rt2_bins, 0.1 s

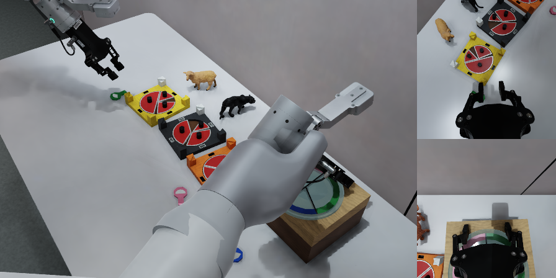R 703 -218 104, 65 3 -76, 4 -100 0, 69. L 502 289 121, 41 -45 -80, -77 -63 -4, 29. Camera 203 -529 717, 41 58 -70, 82 -57 0

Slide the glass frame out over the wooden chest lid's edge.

0 126 128 128 128 128 128 2 128 128 128 128 128 128 147
